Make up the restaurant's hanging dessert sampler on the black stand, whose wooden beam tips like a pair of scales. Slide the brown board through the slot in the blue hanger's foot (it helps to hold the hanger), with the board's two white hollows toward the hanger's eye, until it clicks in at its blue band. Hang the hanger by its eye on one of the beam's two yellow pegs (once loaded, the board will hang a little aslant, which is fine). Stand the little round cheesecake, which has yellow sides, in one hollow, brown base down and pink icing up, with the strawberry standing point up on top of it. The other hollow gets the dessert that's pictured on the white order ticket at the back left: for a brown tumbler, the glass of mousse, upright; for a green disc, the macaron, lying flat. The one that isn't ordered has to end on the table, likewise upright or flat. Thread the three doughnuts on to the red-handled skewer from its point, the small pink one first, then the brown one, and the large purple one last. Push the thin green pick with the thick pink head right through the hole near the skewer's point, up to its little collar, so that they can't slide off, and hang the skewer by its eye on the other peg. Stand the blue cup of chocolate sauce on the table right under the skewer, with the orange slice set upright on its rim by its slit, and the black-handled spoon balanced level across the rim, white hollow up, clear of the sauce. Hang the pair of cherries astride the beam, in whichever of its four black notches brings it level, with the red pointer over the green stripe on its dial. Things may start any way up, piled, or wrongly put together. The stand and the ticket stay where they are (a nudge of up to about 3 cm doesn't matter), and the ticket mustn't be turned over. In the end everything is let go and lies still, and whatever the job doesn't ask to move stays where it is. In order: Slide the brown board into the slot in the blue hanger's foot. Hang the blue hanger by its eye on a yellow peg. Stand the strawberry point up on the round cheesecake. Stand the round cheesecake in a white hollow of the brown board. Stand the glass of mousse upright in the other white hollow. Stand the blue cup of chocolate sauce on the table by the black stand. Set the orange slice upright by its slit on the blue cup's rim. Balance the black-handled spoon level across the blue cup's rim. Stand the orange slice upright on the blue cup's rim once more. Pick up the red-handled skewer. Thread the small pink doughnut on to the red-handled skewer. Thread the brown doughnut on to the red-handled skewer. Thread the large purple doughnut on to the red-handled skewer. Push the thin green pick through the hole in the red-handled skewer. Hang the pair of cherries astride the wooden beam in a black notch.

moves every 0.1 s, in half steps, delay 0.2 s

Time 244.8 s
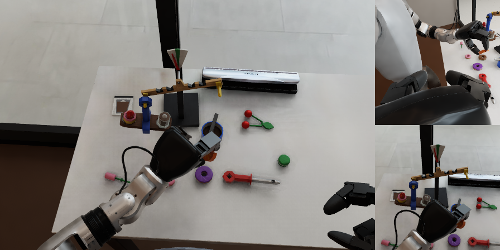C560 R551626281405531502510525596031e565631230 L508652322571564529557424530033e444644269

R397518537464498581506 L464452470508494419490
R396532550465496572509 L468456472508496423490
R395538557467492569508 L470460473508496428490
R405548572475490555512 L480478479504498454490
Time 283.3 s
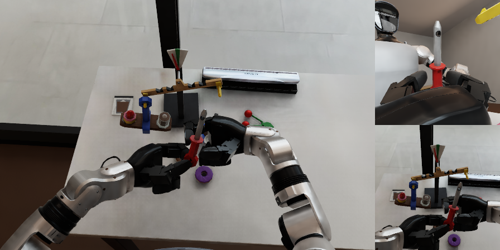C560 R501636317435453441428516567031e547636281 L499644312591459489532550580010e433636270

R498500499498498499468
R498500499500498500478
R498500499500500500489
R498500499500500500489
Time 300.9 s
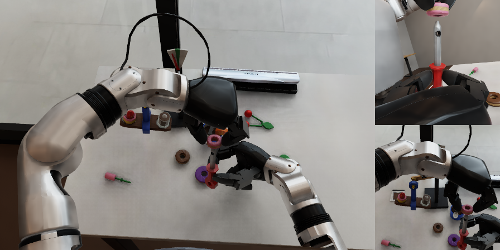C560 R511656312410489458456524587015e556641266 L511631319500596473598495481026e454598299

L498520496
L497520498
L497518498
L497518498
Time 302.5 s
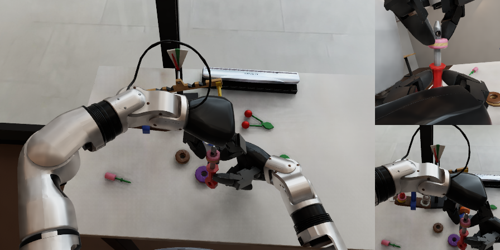C560 R511656313410490458456524587015e556641266 L511641317500596473598494481026e452603298

L500520493
L500520493
L500518493
L500514496
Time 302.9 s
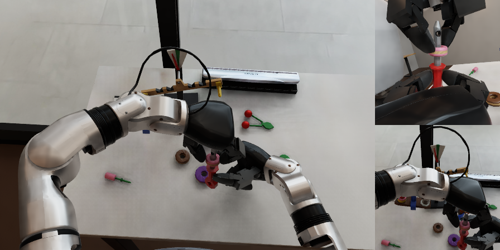C560 R511656313410490458456524587015e556641266 L511644316500596473598494481026e452604298

L499508497
L499506497
L499506497
L498506499
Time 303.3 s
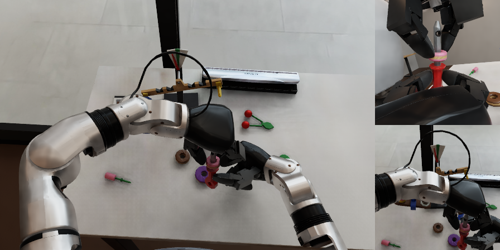C560 R511656313410489458456524587015e556641266 L511645315500596473598495481026e452605298

L498506499
L499504497
L499504497
L499504497
L498504499
L499504497
L499504497
L499504497
L498504499
L498504499
L499504497
L499504497
L499504497
L499504497
L499504497
L498504499
L498504499
L498504499
L498504499
L498504499
L498504499500500500522
L499504497500502500522
L498502499502502501518
L498502499502500501512
L498502499502500501509
L498502499500500500507
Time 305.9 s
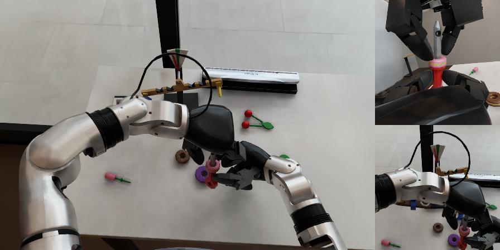C560 R511656312410489458456524587015e556641266 L511645315500596474598495481034e452605298

L497502501500500500506
L499502502500500500506
L500502500500500500505
L500502500502500501505
L498502499502500501505
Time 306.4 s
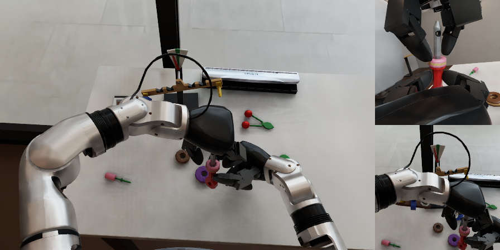C560 R511656312410489458456524587015e556641266 L511645315500596474598495481036e452605298

L498502499500500500505
L498502499500500500505
L499500502500500500505
L499500502500500500505
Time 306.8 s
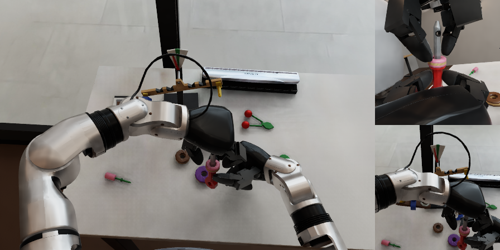C560 R511656312410489458456524587015e556641266 L511646315500596474598495481037e452605298

L500500500500500500505
L500500500500502500505
L501500498500502500505
L500476500500500500505
L499450502503498499505
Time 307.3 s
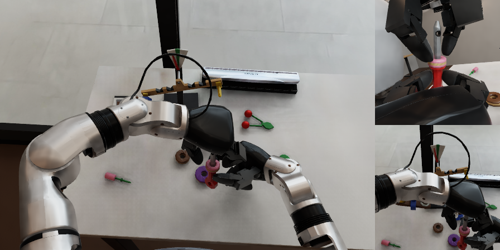C560 R511656312410489458456524587015e556641266 L511646315500596474598495481037e452605298

L495452504513496498507
L491472507523496497507
R507496476 L485510510533494499508
R514490453 L484534511543494498508
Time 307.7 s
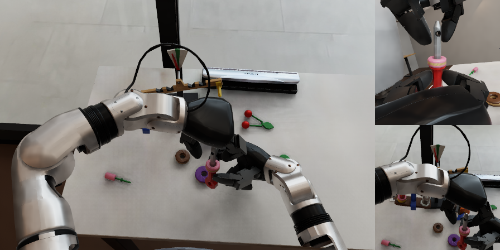C560 R511656312410489458456524587015e556641265 L510640316501597477598495482037e450603297

R527484435 L481546512545492499509
R535480432 L484544516545492499508
R530484448 L487532513536494498507
R530498488 L486534515539494497508
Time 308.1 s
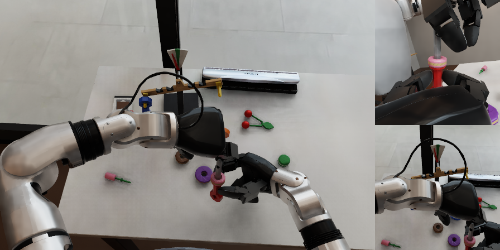C560 R514656304410490457456525586015e559641258 L507645318502600499599497486040e444605295

R534512520 L484540516542492499508
R531518523 L487530511533494499507
R520514509 L488524512533496499509
R509506501 L488524512532496498508
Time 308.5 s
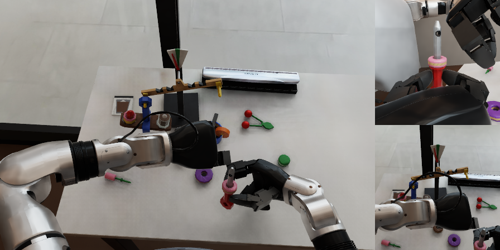C560 R519655302411489457455523586015e562640254 L504652320503598519600499491043e440610293

R504504500 L488530509531496499507
R504504500 L493518508523498500506
R504504500 L498512503519500499508
R504504500 L497512501517500498508
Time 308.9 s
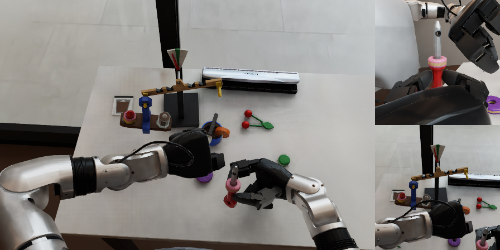C560 R520656302410489457455523586015e562640255 L502657322502594533600500495046e439615291

R504504500 L496516500517500498507
R504504500 L496516502517500498506
R504504500 L496514502516500500506
L496514502516500500505
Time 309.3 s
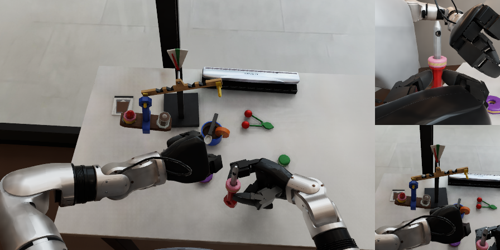C560 R520656302410489457456523586015e562640255 L500659323502590543600500496048e438618289

L498510499512500500505
L501506498507502500505
L502502497504502500505
L503502495503502499505
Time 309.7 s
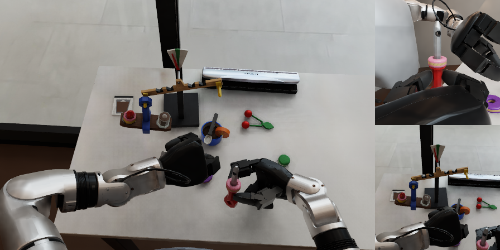C560 R520656302410489457456524587015e562640255 L500661324501587549600500498048e438620288

L504502493503502499505
L502502492500502500505
L501502494500502500505
L502502492500502500505
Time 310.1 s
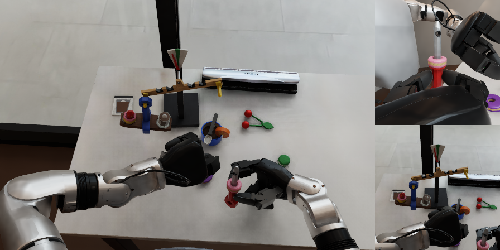C560 R520656302410489457456524587015e562640255 L500661324501587550600500498048e438620288

L504502493500502500505
L501502494500502500505
L502502492500504500505
L501502494500504500505
L501502494500502500505
L501502494500502500505
L500502496502502501505
L501502494500502500505
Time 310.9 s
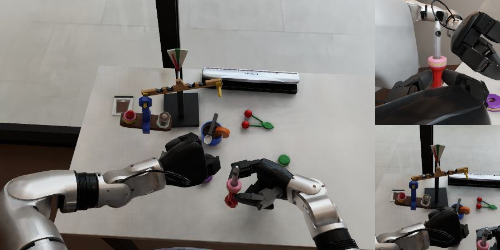C560 R520657302410489458456524587015e562640255 L500662324502587550600499497048e438620288

L501502494500502500505
L500502496500502500505
L500502496500502500505
L501502494500502500505
L501502494502502501505
L501502494502502501505
L501502494500502500505
L501502494500502500505
L501502494500502500505
L501502494500502500505
L490516508500502500505
L481528521500502500505
L480530523500500500505
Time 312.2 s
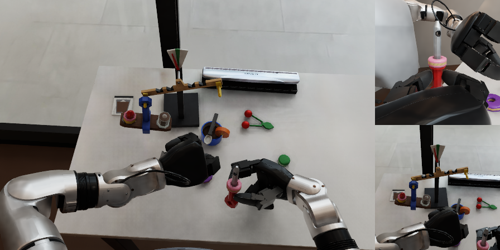C560 R520657302410489458456524587015e562640255 L500662324501586550600500498049e438620288

L486530520500500500505
L492528514500502500505
L493528512500502500505
L493522508500502500505
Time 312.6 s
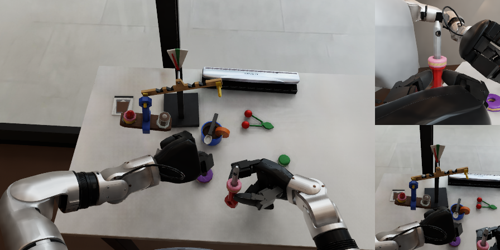C560 R520657302410489458456524587015e562640255 L497666327502586551600500497049e439622288

L498520503500500500505
L499518502499500502505
L502518501499502502505
L501518503500502500505
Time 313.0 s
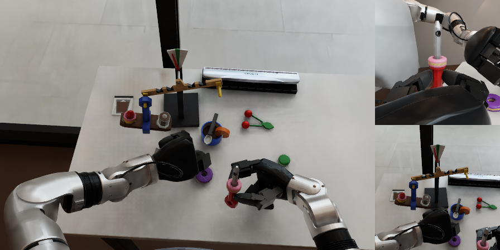C560 R520657302410489458456524587015e562640255 L496670330502586551600499497049e440624288

L502522501500502500505
L500520500499502502505
L498512499499502502505
L499506497499502502505
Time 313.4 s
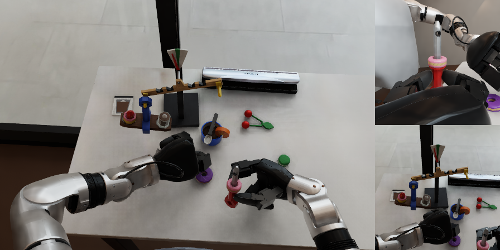C560 R520657302410489458456524587015e562640255 L496672330502586551600499497049e442626288

L501504494499502502505
L501504494500502500505
L501504494500502500505
L503504495500502500505
L502502497500502500505
L502502497500500500505
L500502496500500500505
L500502496500502500505
L502502497500502500505
L502502497500502500505
L502502497499502502505
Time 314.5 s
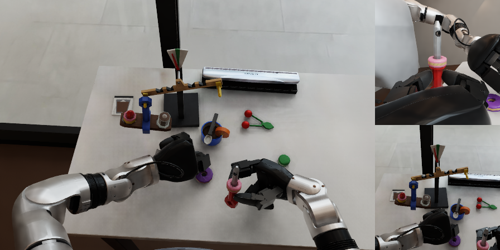C560 R520657302410489458456524587015e562640255 L496673331502586551600499497049e442626288

L502502497499502502505
L502502497499502502505
L502500497500500500505
L502500497500500500505
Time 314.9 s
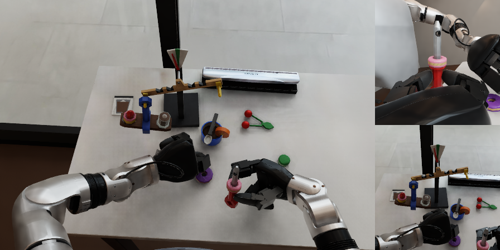C560 R520657302410489458456524587015e562640255 L496674331502586551600500497049e442626288

L502500497500502500505
L502500497500502500505
L501500498500502500460
L501500498500502500460
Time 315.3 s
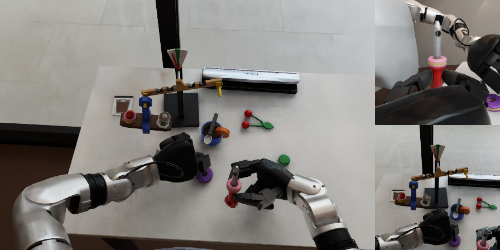C560 R520657302410489458456524587015e562640255 L495674331502586550600500497049e442626288

L501500498500502500460
L502500497500500500472
L502500497500500500472
L501500498500500500472
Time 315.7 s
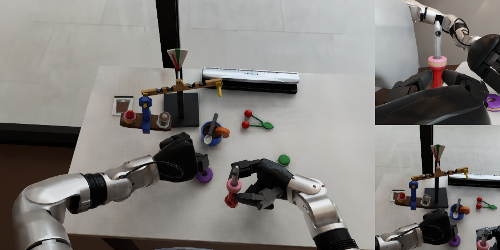C560 R520657302410489458456524587015e562640255 L495674331502586550600500497032e442626288

hold
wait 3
L502474497
L502448497500502500490
L512426491497514498490
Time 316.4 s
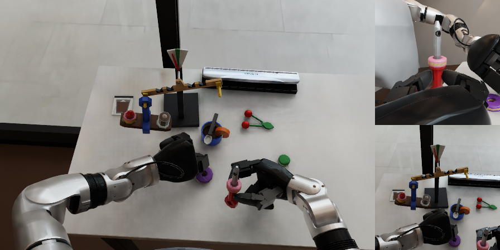C560 R520657302410489458456524587015e562640255 L495673330501586550600500497032e442625288

L524422484491524495490
L520444482490522497490
L522446478489526496490
L528438477487532495490
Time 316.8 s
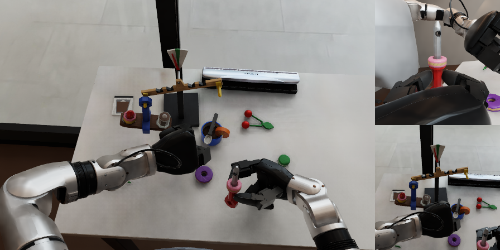C560 R520657302410489458456524587015e562640255 L497662330506587549599500490032e439618289

L523446481489528496490
L524446479487530495490
L525438477486532496490
L518446485489526496490
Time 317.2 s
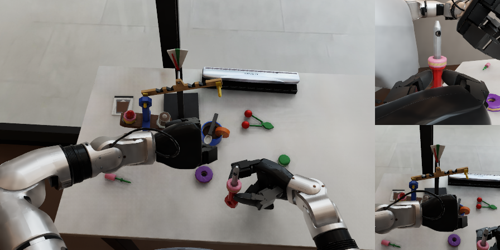C560 R520657302410489458456524587015e562640255 L501652326515590542596496473032e438611291

R488500512 L518446485486526496490
R478498522 L517440487487528495490
R478500522 L517444491489524496490
R476504521 L516452489489520496490
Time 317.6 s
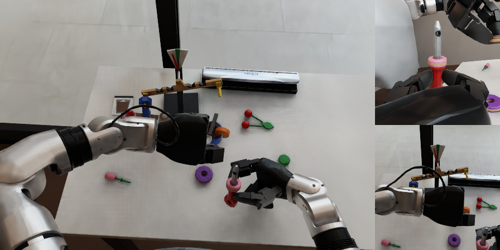C560 R520656303410489458456523587015e562640256 L505643323523592532590493456032e440605293

R476504521 L515458490490518497490
R475502523 L515456490491518495490
R480502518 L511462493491516495490
R482502515 L510468494493512496490
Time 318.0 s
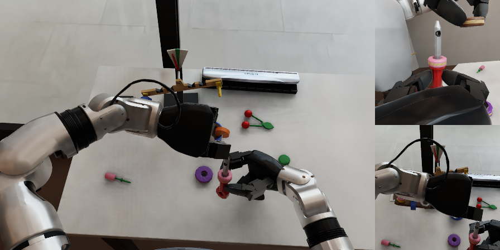C560 R516656307410489458456523587015e559641260 L508635321528593523582489444032e444600295

R488502509 L507478500495506497490
R488502509 L505486499498504496490
R487500511 L505490499498504496490
R484500511 L506490497498506496490
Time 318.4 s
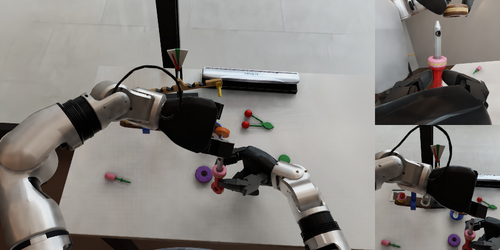C560 R514656310410489458457524587015e558641263 L509631320530594518578486439032e446598296

R486500512 L506490497498506496490
R483500513 L506490497499506497490
R488500509 L504492500
R491500504 L503492502
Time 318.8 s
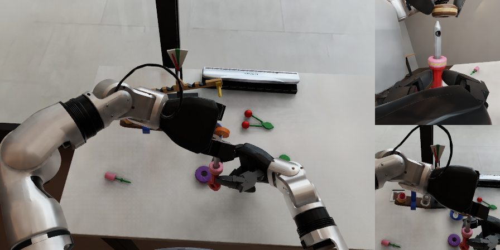C560 R512656312410489458457524587015e557641264 L510631318532594515575484436032e447598296

R495500501 L501494505
R495500501 L501494505
R495498501 L501492505
R495498501 L501492505
R495498501 L502494504
R495498501 L502492504
R495498501 L502492504
R495498501 L502492504
R495498501 L502492504
R495498501 L502492504
L501494503
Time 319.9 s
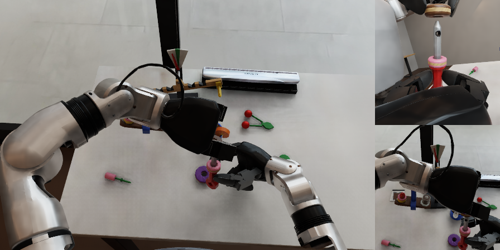C560 R511657312410489458457524587015e556641265 L510631318532594514574484435032e448598297

L501494503
L501496503
L501496503
L501496503
L501496503
L501496503
L501496503
L501496503
L501498503
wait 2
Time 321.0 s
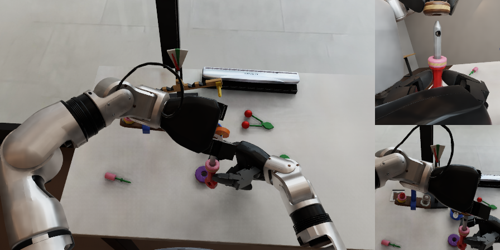C560 R510657313410489458456524587015e556641266 L511630318533593514574484435032e448598297

hold
L500504500
L499510497
L499516497
L499518495
L499520495
L499520495
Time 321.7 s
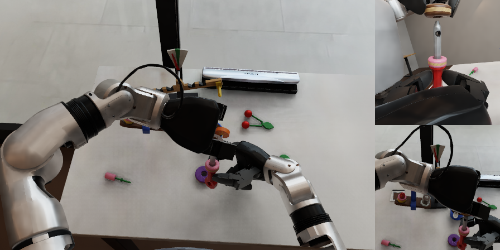C560 R510656313410489458456524587015e556641266 L511631318533593515575483436032e447599297

L498522496
L498520496
L499520495
L500520493
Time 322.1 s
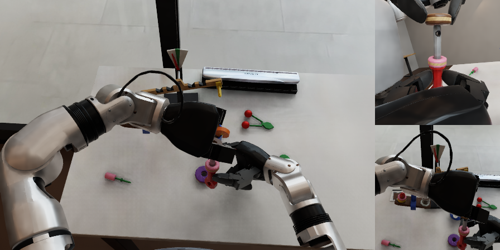C560 R510656313410489458456524587015e556641266 L511634318534593515575483436032e447600296

L498524492
L498522492
L500520493
L500520493
